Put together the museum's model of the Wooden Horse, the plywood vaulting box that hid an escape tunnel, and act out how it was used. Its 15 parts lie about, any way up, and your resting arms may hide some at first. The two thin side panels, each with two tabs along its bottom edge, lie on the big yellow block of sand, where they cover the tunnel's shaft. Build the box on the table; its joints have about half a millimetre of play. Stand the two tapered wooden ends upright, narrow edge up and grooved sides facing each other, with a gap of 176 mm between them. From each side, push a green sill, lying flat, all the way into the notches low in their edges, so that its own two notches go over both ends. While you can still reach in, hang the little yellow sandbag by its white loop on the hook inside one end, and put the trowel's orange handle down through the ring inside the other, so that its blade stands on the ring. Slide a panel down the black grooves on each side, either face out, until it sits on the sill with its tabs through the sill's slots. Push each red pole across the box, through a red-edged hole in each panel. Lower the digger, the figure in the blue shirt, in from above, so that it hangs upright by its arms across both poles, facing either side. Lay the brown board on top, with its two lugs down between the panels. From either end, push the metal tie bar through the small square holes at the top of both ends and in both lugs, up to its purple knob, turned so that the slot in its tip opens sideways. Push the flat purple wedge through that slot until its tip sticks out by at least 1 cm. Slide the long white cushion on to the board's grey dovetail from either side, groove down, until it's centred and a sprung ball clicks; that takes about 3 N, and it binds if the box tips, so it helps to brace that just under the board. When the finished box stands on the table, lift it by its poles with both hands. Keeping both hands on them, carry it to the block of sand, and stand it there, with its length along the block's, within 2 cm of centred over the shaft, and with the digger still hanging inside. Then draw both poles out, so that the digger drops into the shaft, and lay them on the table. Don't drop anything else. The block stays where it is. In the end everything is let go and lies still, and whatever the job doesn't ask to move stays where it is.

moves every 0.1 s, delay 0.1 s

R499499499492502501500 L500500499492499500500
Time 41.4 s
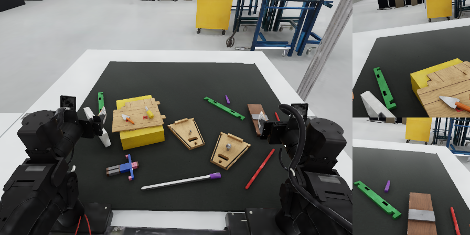C541 R579591358506505600599491495090 L434588363508503600599511492091

R498497498485503502500 L499499497484497499500
R494486496479503503500 L500489495477497499500
R493472494478504503500 L500477493475496499500
R492469493477505504500 L500475492474495498500
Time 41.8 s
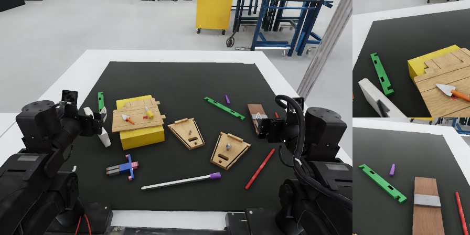C541 R576590358504522597600492498090 L435587363507518598599509491091

R493473491475506504500 L501479491472495498500
R495478490473506504500 L500483489470495498500
R495479488472507503500 L499483488470494499500
R494479487472506503500 L499483487470494499500
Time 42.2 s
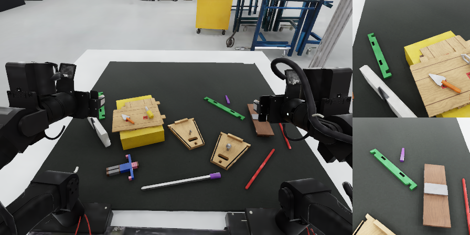C541 R571579358502545589600494500090 L437577362506542590599506491091

R492478485472505503500 L500483485470495499500
R494478484472505503500 L499483483470495498500
R493478483471505503500 L501482482470495498500
R492478484473504503500 L502481483471496498500
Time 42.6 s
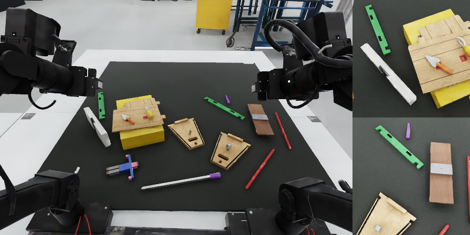C541 R567569358502567575600497500090 L438568362504565576600503493091

R491479484475503503500 L503481484473496498500
R492483486481502503500 L502485487479497498500
R493487489486501503500 L501489489485497498500
R496492487492501503500 L501497489490499499500
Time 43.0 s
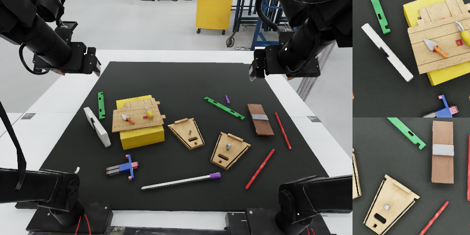C541 R564562359503581559600498497090 L438560362501580560600501496091

R497496489495500502500 L501497489494499498500
R497499490496500502500 L501498490496500498500
R497498492498500502500 L502497493498500498500
R497497494 L503496495
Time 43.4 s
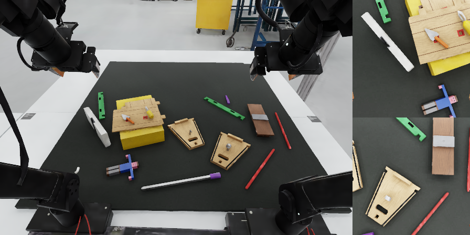C541 R564561357503584555600498497090 L438561361501583555600501497091

R497496495 L503496496
R498496496 L502497497
R498497497 L502498498
R499499498 L502500498
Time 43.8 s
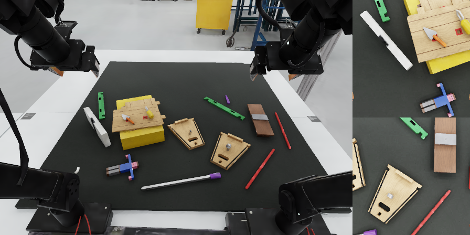C541 R563560356502584554600499497090 L438560360502584555600500497091

L501500500
hold
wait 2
R514504502501496500500 L506504502500505504500
R528508503501493500500 L512508503500511508500
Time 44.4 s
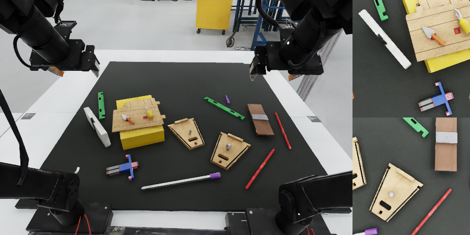C541 R563560356501585553600500497090 L439560359503584554600499497091

R541513503501494499500 L516512503500514510500
R540517503501492498500 L514515504499515512500
R535518505501491498500 L511518506499515513500
R521514506502490498500 L506514507501511511500
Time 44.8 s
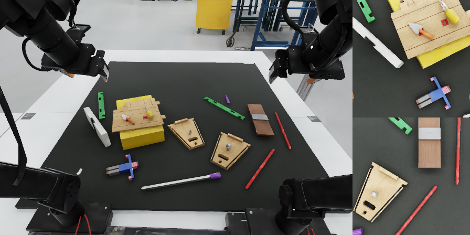C541 R577563355503585552600501493090 L446562358507585552598503482091

R518512505502493498500 L510516507501514513500
R519512504501495499500 L515518507501518514500
R517510503 L522522507501522516500
R510508503501497499500 L522525508501524518500
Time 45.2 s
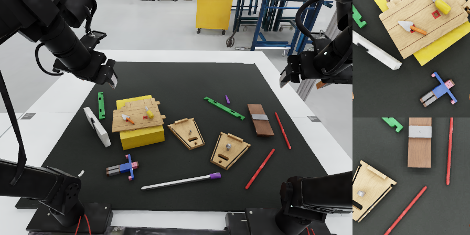C541 R585566355502586552600501494090 L451566358508587549594510467091

R501508505501496499500 L523524508501524518500
R500508505501496499500 L522523509502524518500
R501508504501497499500 L522523509502524517500
R501507504501497499500 L522524508502525517500
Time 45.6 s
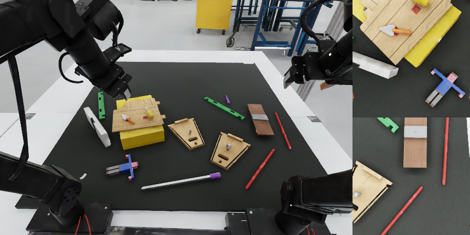C541 R586567355502585552600501495090 L461572358509589545580521444091

R501504503 L523524508502525518500
R500500502 L523524507502526518500
R500499501 L523525507501526518500
L522525507501526517500
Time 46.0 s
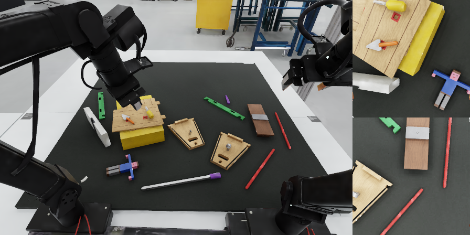C541 R586568356501585553600500498090 L470578359508591542560529426091

L522525506502526517500
L523525506502527517500
L523525505502527517500
L523525506501527518500
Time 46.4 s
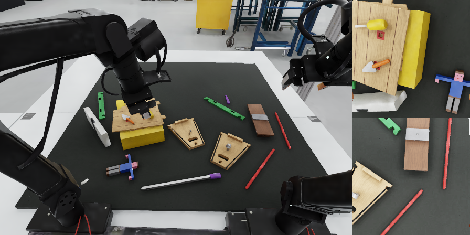C541 R586568356501585553600500498090 L478585359507592538536533413091

L523524506501527518500
L524522506502527517500
L525518507503527515500
L526515508503527514500
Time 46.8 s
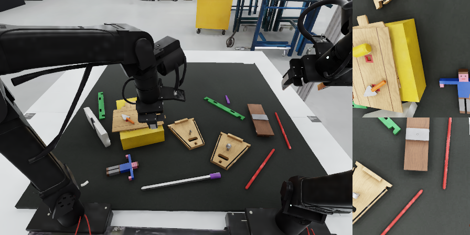C541 R586568356501585553600500498090 L486593358501594533507533406091

L527515509503528515500
L527516508503528515500
L526518507502528516500
L525518506502528516500
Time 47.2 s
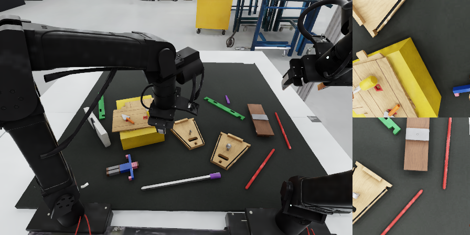C541 R586568356501585553600500498090 L496599359498595532479531407091

L525518507502528516500
L524518506501529516500
L523519506501529517500
L523519505501529517500
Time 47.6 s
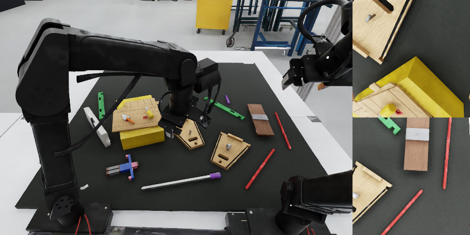C541 R586568356501585553600500498090 L505605359495595531453525416091

L523520505501529517500
L522521504500529518500
L521521504500529518500
L520521503500529519500
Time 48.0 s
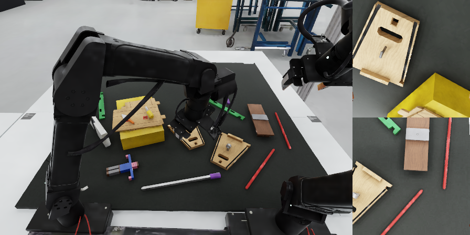C541 R586568356501585553600500498090 L515611360493595532431518430091

L517522503500528519500
L515523503500527519500
L508525505500522517500
L501525506501517514500
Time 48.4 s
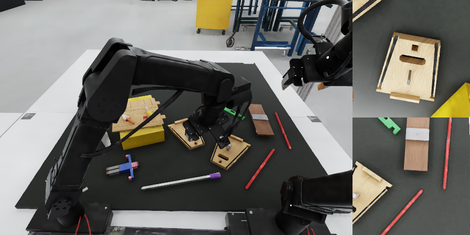C541 R586568356501585553600500498090 L525617361492594533415511449091

L496521506501512512500
L495519507502508509500
L494519507502505507500
L493519508502504506500
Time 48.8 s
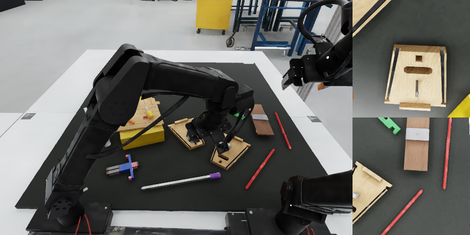C541 R586568356501585553600500498090 L526621362490594534410505457091

L490519507501503507500
L488522506501503508500
L485524504500503509500
L482525504500503510500
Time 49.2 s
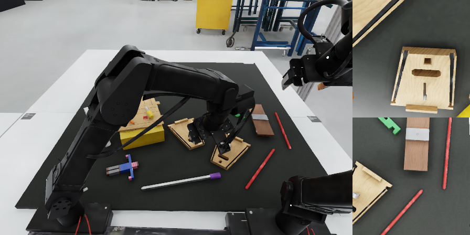C541 R586568356501585553600500498090 L528623363492593535409508458091

L481523505500502510500
L483520505500502509500
L484518504500502509500
L484517503500502509500
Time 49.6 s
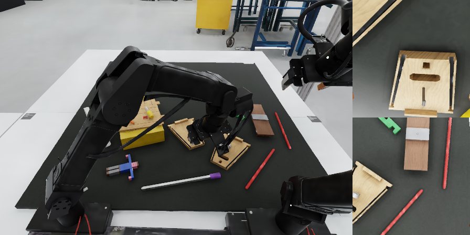C541 R586568356501585553600500498090 L527625363491593534409507458091

L484517502500502509500
L484517502500502509500
L486514502500502508500
L491508502500501505500
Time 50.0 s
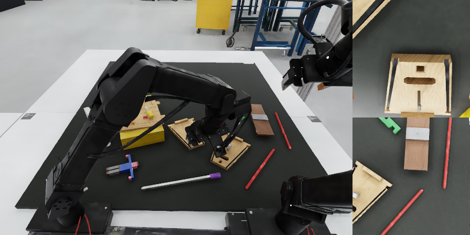C541 R586568356501585553600500498090 L525628364487593534409502459091

L496501501
L498499500
L499499499
hold
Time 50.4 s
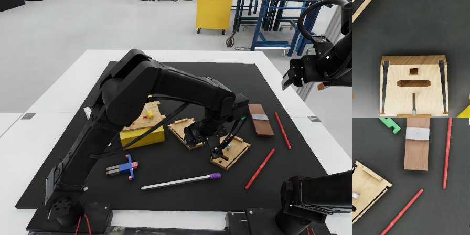C541 R586568356501585553600500498090 L523629364485593535408500460091

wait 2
L499503503
L499508507501500499500
L498514510
L499518511
L501517511
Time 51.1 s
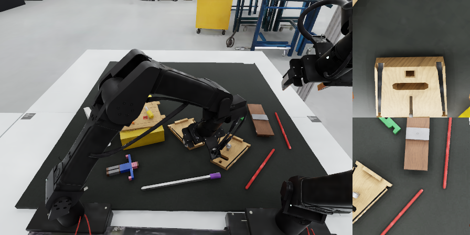C541 R586568356501585553600500498090 L522631366484592535408499460091

L502516508
L502514506
L502512506
L502512506
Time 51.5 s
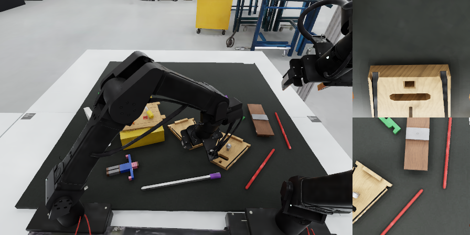C541 R586568356501585553600500498090 L521635367484592535408500460091

L502510505
L501510504
L500509503500500500500
L500508503
